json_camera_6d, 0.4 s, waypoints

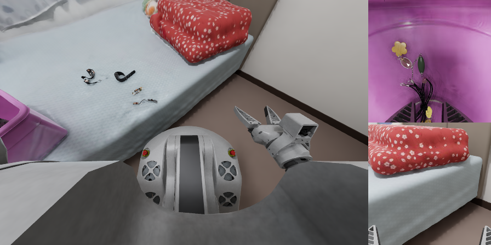R 283 -57 436, 0 -68 74, 100 -1 -1, 119. L -728 64 468, -9 42 90, -46 79 -41, 30. Base. Head 0 62. Camera 482, 0 -46 -89
{"right": {"position": [0.283, -0.057, 0.436], "rotation": [-0.012, -0.737, -0.675, 1.000, -0.008, -0.008], "gripper": 0.119}, "left": {"position": [-0.728, 0.064, 0.468], "rotation": [0.884, 0.451, -0.119, -0.458, 0.789, -0.410], "gripper": 0.030}, "base": [0.000, 0.000, 0.000], "head": [0.000, 1.088]}

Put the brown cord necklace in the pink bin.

{"right": {"position": [0.283, -0.057, 0.436], "rotation": [-0.012, -0.737, -0.675, 1.000, -0.009, -0.008], "gripper": 0.119}, "left": {"position": [-0.681, -0.016, 0.357], "rotation": [0.891, 0.453, 0.038, -0.405, 0.828, -0.388], "gripper": 0.031}, "base": [0.000, 0.000, 0.000], "head": [0.000, 1.086]}
